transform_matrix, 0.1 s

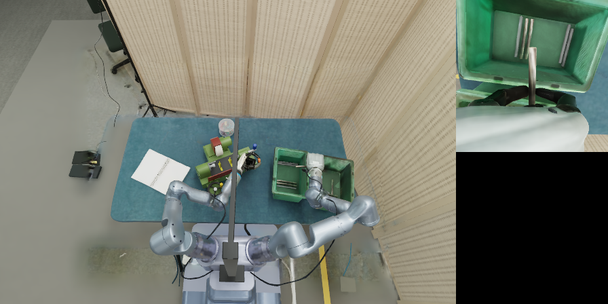R 423 -381 212, 4 3 -100, 100 4 4, 9, tips 1 107 99, -20 120 129, -26 79 87, -42 75 79, -59 69 78. L 441 -129 235, 16 -99 0, 99 16 0, 22, tips 2 93 115, 21 117 144, 30 69 105, 44 68 91, 58 62 77. Camera -152 -7 1407, 48 3 -88, 3 -100 -2
right matrix: -0.039 0.998 0.041 0.423 0.999 0.037 0.029 -0.381 0.028 0.042 -0.999 0.212; gripper: 0.009; thumb: 0.001 0.107 0.099; index: -0.020 0.120 0.129; middle: -0.026 0.079 0.087; ring: -0.042 0.075 0.079; little: -0.059 0.069 0.078
left matrix: 0.002 0.988 0.155 0.441 -0.003 0.155 -0.988 -0.129 -1.000 0.001 0.003 0.235; gripper: 0.022; thumb: 0.002 0.093 0.115; index: 0.021 0.117 0.144; middle: 0.030 0.069 0.105; ring: 0.044 0.068 0.091; little: 0.058 0.062 0.077

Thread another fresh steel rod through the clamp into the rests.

right matrix: -0.067 0.990 0.123 0.435 0.998 0.064 0.026 -0.349 0.018 0.125 -0.992 0.219; gripper: 0.000; index: -0.020 0.119 0.129
left matrix: 0.001 0.988 0.155 0.441 -0.003 0.155 -0.988 -0.129 -1.000 0.001 0.003 0.234; gripper: 0.000
